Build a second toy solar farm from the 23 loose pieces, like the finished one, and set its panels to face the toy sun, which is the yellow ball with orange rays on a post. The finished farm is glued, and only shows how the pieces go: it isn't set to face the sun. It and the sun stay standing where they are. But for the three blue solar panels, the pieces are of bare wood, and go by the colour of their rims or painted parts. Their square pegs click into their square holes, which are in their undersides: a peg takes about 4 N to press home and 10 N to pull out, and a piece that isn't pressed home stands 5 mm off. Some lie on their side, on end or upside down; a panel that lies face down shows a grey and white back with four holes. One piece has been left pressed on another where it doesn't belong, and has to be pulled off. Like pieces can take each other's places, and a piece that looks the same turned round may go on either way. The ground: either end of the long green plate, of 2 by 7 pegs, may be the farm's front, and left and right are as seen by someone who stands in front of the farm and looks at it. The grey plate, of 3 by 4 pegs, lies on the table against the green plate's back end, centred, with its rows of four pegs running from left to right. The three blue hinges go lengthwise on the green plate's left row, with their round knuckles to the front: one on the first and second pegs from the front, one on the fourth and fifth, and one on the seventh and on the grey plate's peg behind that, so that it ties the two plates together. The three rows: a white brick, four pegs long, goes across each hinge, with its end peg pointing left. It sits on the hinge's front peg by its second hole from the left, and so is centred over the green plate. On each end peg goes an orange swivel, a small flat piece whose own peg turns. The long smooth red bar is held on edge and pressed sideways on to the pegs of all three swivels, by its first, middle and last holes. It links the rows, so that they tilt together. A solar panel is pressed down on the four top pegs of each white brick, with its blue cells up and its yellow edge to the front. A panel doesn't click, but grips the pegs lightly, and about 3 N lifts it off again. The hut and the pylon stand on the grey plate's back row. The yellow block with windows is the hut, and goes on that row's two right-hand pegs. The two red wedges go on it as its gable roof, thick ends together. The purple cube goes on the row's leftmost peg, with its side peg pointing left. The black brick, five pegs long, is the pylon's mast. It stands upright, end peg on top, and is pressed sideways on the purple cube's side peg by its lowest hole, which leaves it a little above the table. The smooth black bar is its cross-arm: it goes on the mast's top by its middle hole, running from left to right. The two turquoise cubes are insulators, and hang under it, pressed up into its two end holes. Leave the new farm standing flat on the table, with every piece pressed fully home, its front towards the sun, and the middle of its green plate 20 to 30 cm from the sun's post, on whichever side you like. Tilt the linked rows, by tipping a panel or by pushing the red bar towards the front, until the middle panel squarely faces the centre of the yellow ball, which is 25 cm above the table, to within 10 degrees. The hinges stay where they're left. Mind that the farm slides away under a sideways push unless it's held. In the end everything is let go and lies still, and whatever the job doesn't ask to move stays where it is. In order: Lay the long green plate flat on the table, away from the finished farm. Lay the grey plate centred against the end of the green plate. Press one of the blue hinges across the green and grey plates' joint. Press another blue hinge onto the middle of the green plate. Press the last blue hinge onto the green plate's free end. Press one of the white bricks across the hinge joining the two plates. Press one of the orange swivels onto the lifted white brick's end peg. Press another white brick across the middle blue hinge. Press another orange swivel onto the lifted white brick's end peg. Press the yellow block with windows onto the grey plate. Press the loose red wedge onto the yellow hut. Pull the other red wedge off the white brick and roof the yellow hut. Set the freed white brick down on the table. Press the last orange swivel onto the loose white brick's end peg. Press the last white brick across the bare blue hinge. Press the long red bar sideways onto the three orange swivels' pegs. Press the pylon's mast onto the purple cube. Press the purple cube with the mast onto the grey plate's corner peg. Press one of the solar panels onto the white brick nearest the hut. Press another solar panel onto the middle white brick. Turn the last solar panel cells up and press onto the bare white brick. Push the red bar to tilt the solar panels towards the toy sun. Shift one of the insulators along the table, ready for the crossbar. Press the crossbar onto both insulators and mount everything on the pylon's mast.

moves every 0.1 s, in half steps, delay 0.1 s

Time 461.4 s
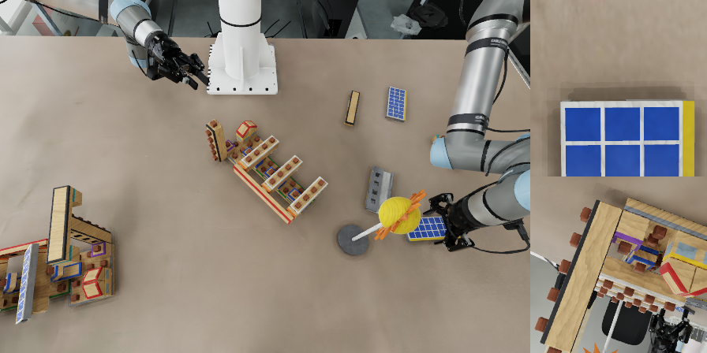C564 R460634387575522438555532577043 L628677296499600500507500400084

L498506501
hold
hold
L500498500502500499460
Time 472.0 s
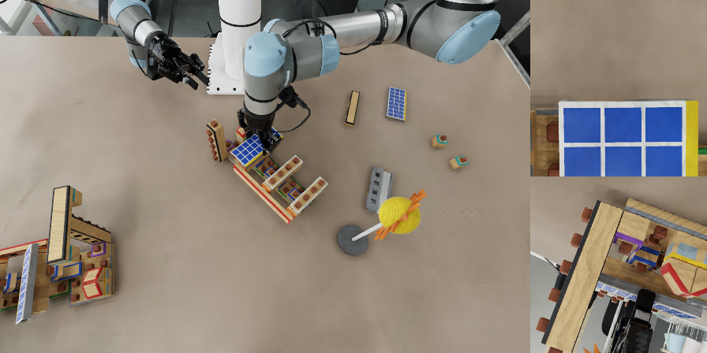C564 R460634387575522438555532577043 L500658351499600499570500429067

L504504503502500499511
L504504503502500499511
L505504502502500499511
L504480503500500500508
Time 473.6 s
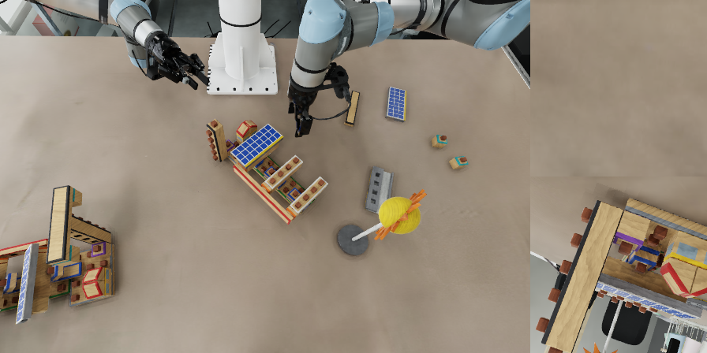C564 R460634387575522438555532577043 L530650366500600499511499401085

L722514612500616500500
L722516612500616500500
L722516612500614500500
L722518612500614500500
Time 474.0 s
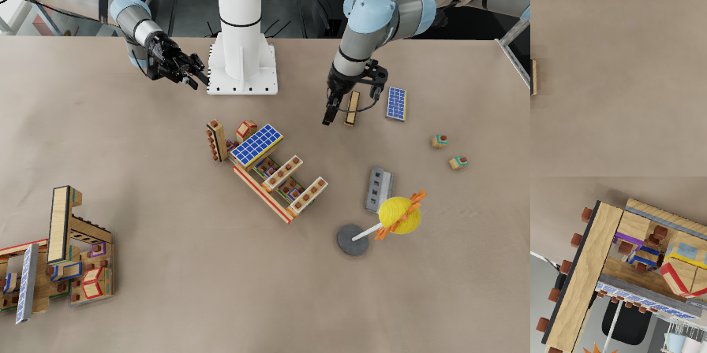C564 R460634387575522438555532577043 L557652379500600499463499407085

L721520610500614500500
L721522610500614500500
L721524610500616500500
L721526610500616500500
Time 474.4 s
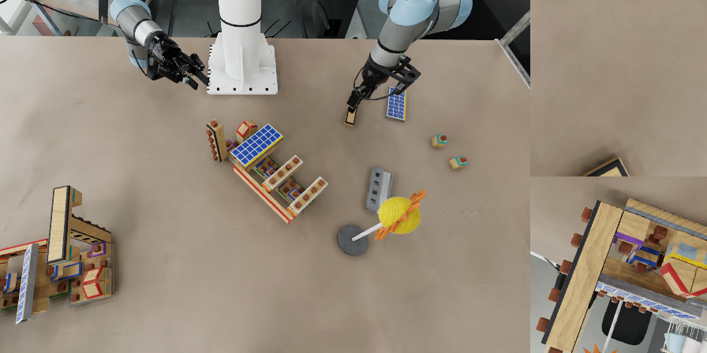C564 R460634387575522438555532577043 L584655393500600499425500434085

L718528609500618500500
L707530601500614500500
L693530594500610500500
L664530579500600500500
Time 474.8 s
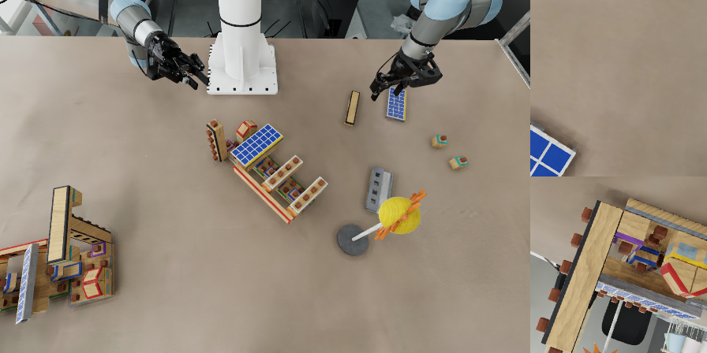C564 R460634387575522438555532577043 L610659406500600499403500477085

L639530569500592500500
L601526549500574500500
L569522534500558500500
L542514518500538500500
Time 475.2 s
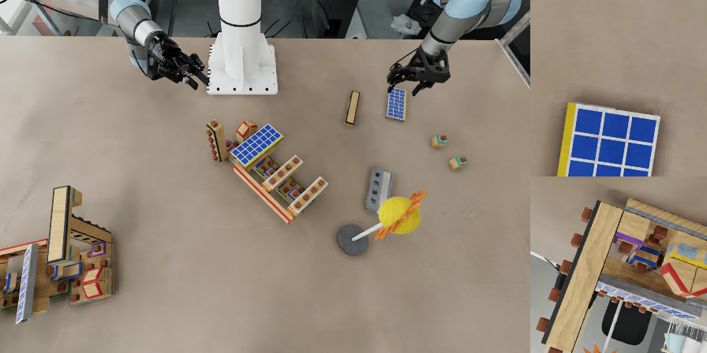C564 R460634387575522438555532577043 L627663414500600500401500515085

L522508509500524500500
L511504504500512500500
L505502502500506500500
hold
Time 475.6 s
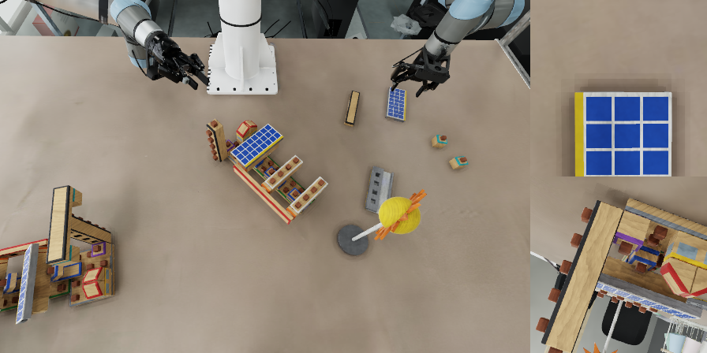C564 R460634387575522438555532577043 L631665416500600500404500528085

hold
hold
hold
hold
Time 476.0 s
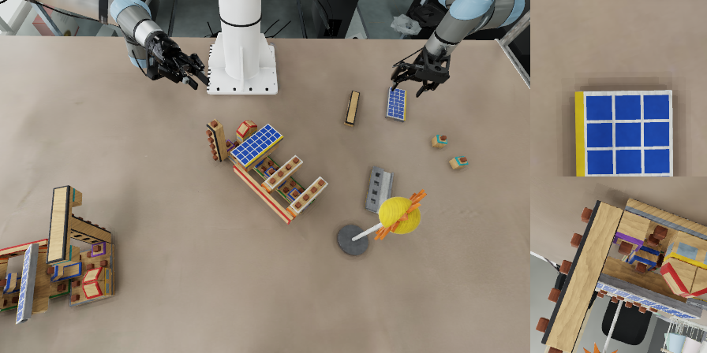C564 R460634387575522438555532577043 L631665416500600500404500529085

L499520498
L498542496
L497564495500498500500
L496578495
L496574495
L496566497
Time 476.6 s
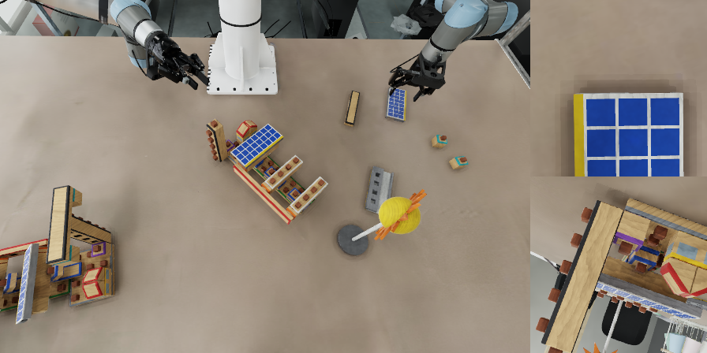C564 R460634387575522438555532577043 L631671416500600500404500528085

L495546498
L496530500
L496516500
L496508500
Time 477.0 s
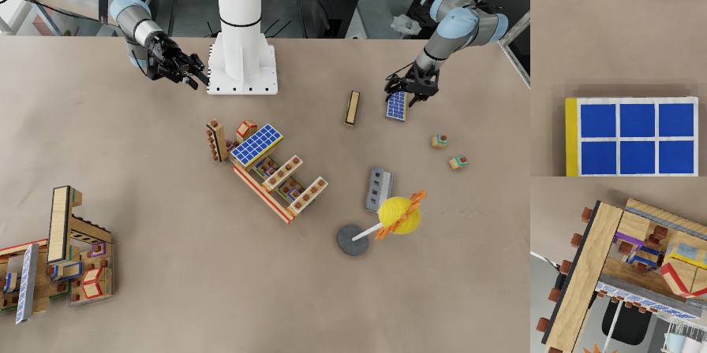C564 R460634387575522438555532577043 L631677416500600500404500528085

L496504500
L496502500
hold
hold
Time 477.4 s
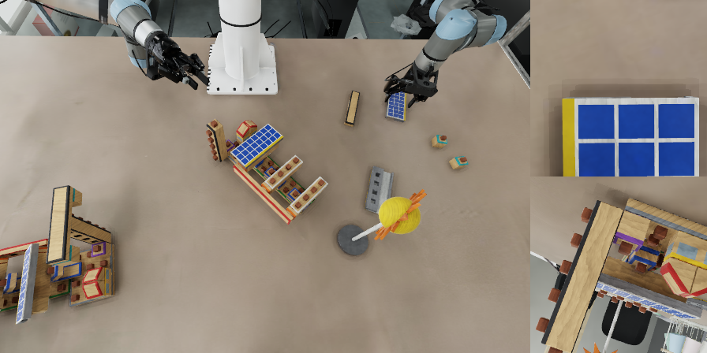C564 R460634387575522438555532577043 L631678416500600500404500528085

L499500498500500500460
L499498498500500500460
L502498499500500500460
hold
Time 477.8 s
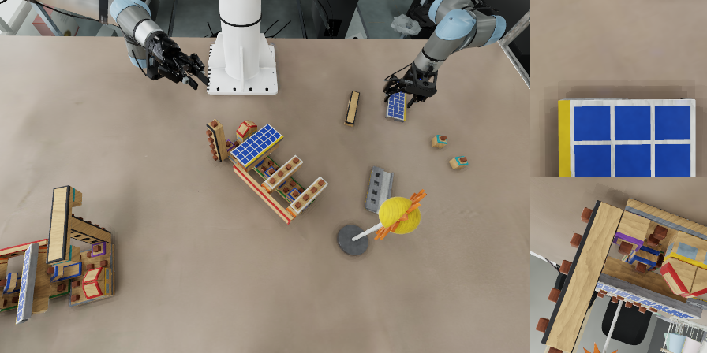C564 R460634387575522438555532577043 L631678415500600500404500528077

L502498499500500500460
L502498499500500500460
L500500500500500500460
L501478502500500500460
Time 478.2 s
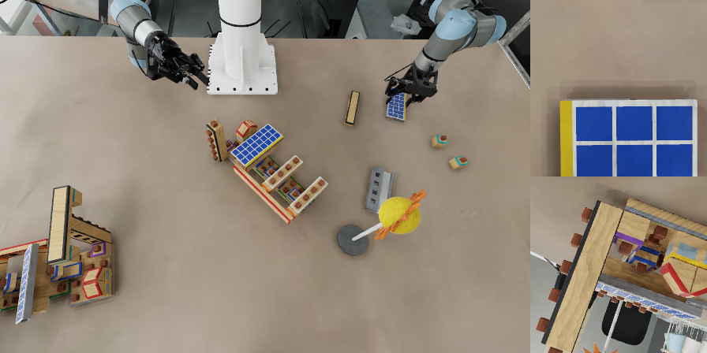C564 R460634387575522438555532577043 L631678415500600500404500528066

L501456502
L494444496500502500490
L487436491500504500490
L456440468500510500490
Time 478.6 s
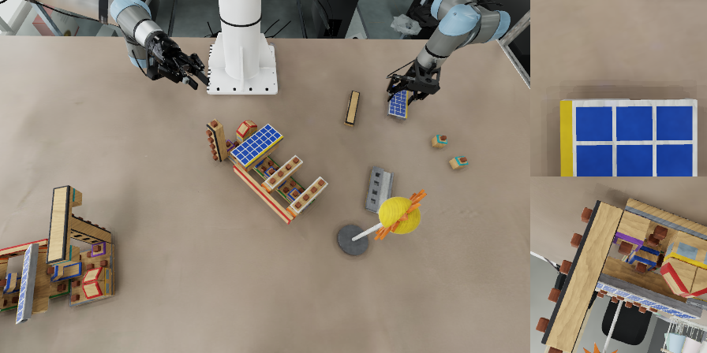C564 R460634387575522438555532577043 L631674415500600500404500528066

L426444447500514500490
L385446417500518500490
L350448394500520500490
L327448379500522500490
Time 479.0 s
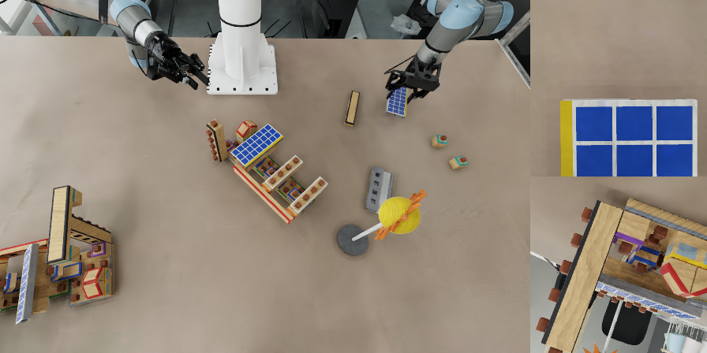C564 R460634387575522438555532577043 L623667410500600500406500533066

L313450368500522500490
L306450362500522500490
L302452359500522500490
L300454358500522500490
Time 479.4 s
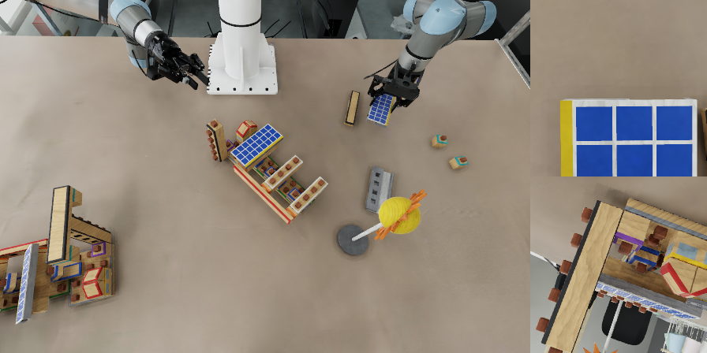C564 R460634387575522438555532577043 L602662395500600500409500541066

L299456357500524500490
L299458357500524500490
L299462357500522500490
L299462357500522500490
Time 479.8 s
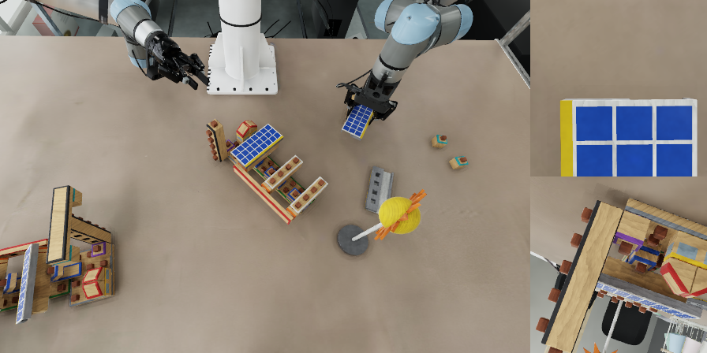C564 R460634387575522438555532577043 L578657378500600500413500550066

L299464357500522500490
L298466355500522500490
L296468356500524500490
L302472359500522500490
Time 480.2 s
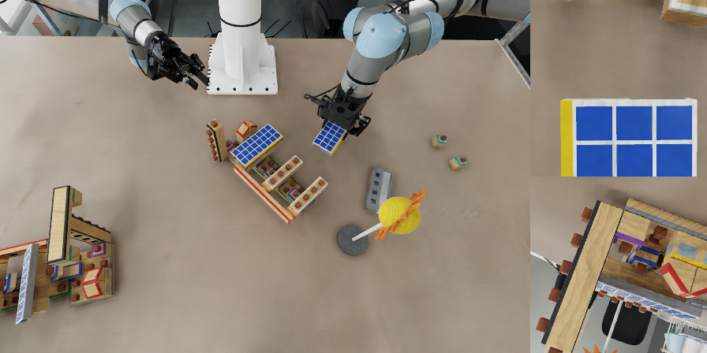C564 R460634387575522438555532577043 L554653360500600500418500558066

L309474365500522500490
L327480379500522500490
L346486392500520500490
L375496414500518500490
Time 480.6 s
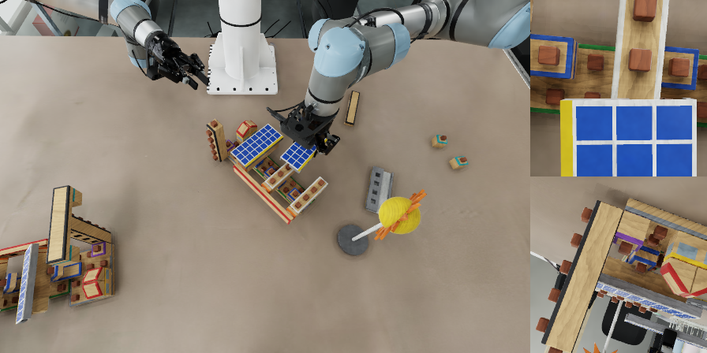C564 R460634387575522438555532577043 L532650344500600500424500565066

L400506430500516500490
L433518452500512500490
L457528470500508500490
L474524483
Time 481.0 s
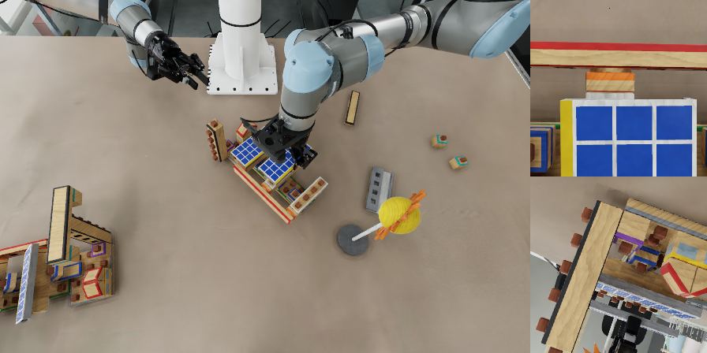C564 R460634387575522438555532577043 L519651335500600500429500570066

L486520493
L490512498
L494508501
L494504501
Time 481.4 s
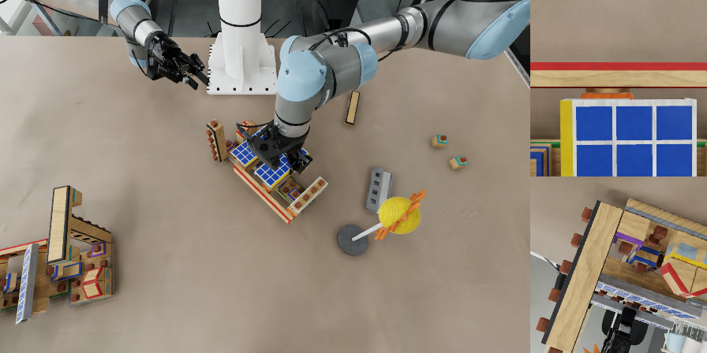C564 R460634387575522438555532577043 L517653334500600500429500571066

L495504503
L496502502
hold
hold
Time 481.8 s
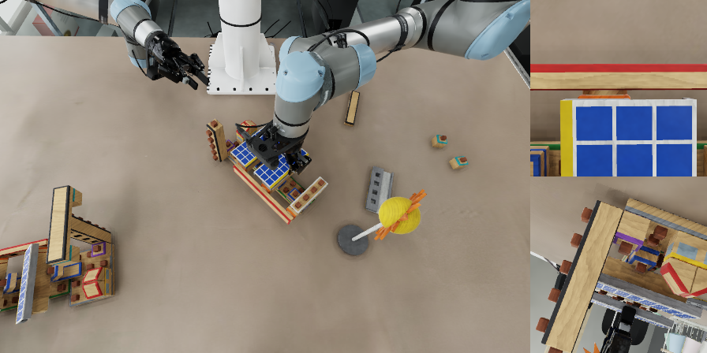C564 R460634387575522438555532577043 L517654334500600500430500571066

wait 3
L501502502
L504504503
L504504503
L504506503
L503506501
L503506501
L503506501
L503508501
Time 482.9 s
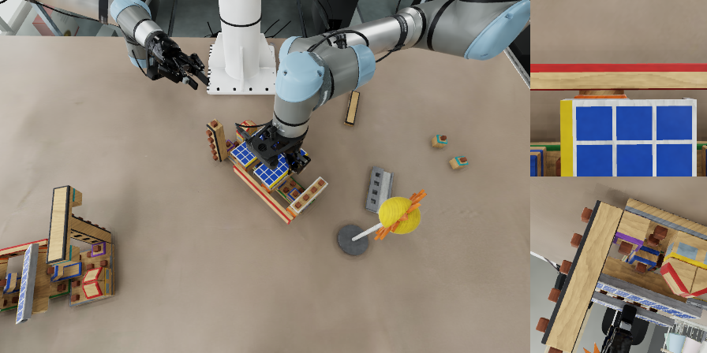C564 R460634387575522438555532577043 L517654334500600500430500571066

L503508501
L503508501
L504510500
L505510502
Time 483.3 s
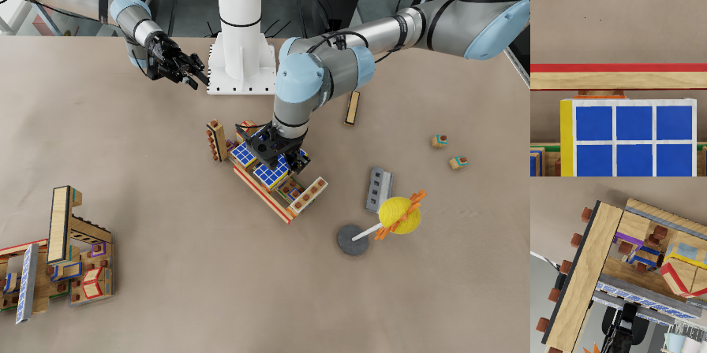C564 R460634387575522438555532577043 L517655334500600500430500571066

L505510502
L505508502
L503508501
L503508501
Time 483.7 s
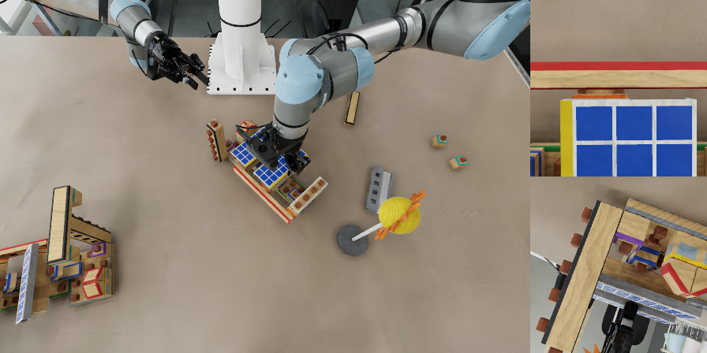C564 R460634387575522438555532577043 L517656334500600500430500571066

L502508499
L502510499
L502510499
L502508499
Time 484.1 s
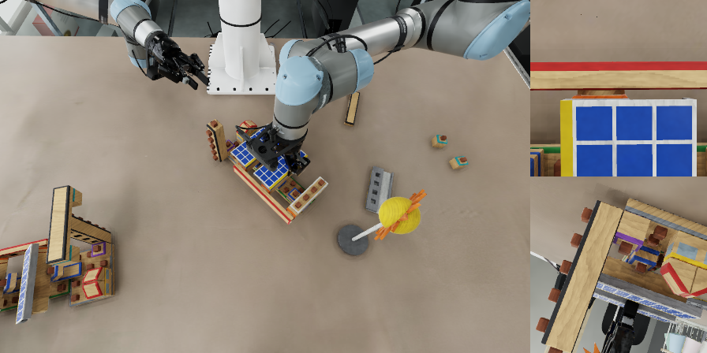C564 R460634387575522438555532577043 L517656334500600500430500571066

L500508500
L500508500
L500506500
hold
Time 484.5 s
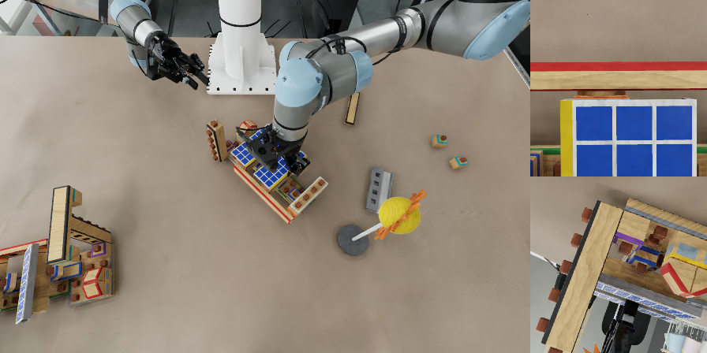C564 R460634387575522438555532577043 L517657334500600500430500571066

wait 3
L503502501
L503504501
L503504501
L504506503
L504506503
L504506503
L503504501
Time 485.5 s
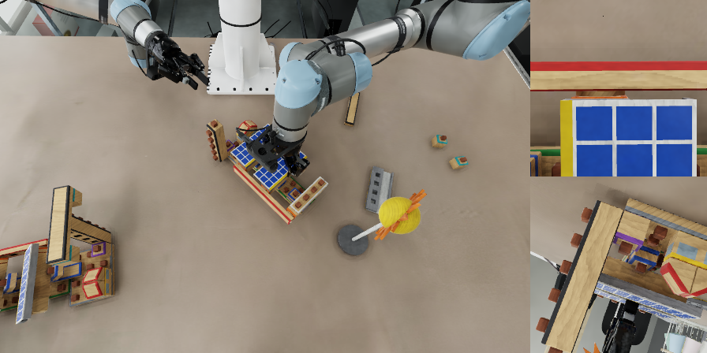C564 R460634387575522438555532577043 L517658334500600500430500571066

L503504501
L503504501
L503504501
L503504501
L503504501
L504504503502500499514
L504504503502500499511
L505504502502500499511
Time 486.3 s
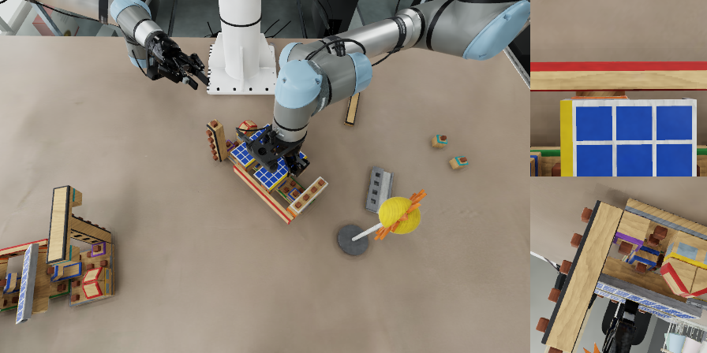C564 R460634387575522438555532577043 L517658334500600500430500571066

L505504502502500499511
L503480501502500499508
L503456501
L503436501500500500507
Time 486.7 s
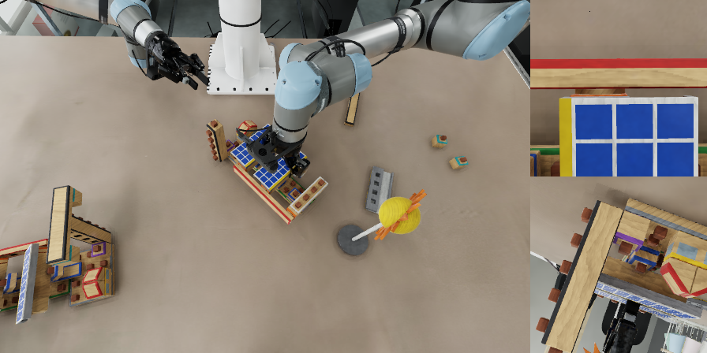C564 R460634387575522438555532577043 L517658335500600501430500571077

L502422499500498500507
L531436510498494501507
L560452518498488501507
L610478527498482501500
